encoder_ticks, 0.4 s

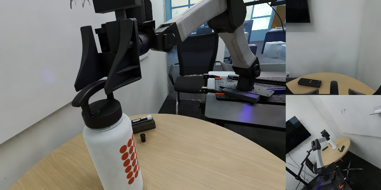R joints -10 130 108 22 -39 0, 654 -11 280, 87 48 1, 48 -87 1, 60. Camera 710 212 354, -50 -75 -42, -79 60 -12
1930,3528,3281,2299,1600,2045,60

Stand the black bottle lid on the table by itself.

1930,3529,3279,2297,1602,2047,58
